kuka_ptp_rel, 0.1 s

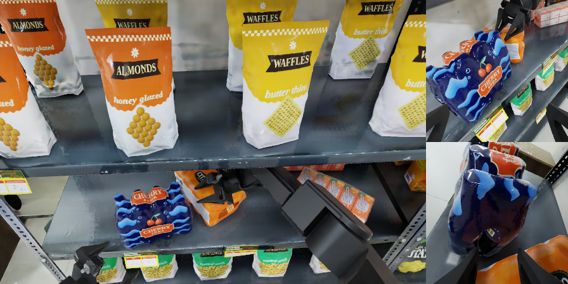R joints -60 5 53 -39 11 61 -27, 560 64 124, 2 90 -45, 93 15 34, 40. L joints -20 -44 6 119 30 -24 -17, 338 251 173, 78 -55 -29, -61 -75 -25, 99. Camera -14 29 869, 73 -1 -68, -4 -100 -2

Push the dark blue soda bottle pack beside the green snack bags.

R: PTP_REL {A1 0.65, A2 -0.08, A3 -0.67, A4 -1.24, A5 -0.81, A6 0.14, A7 1.98}
R: GRIP(40.2)
L: PTP_REL {A1 0.03, A2 -0.01, A3 0.01, A4 0.05, A5 -0.03, A6 0.00, A7 -0.04}
L: GRIP(100.0)
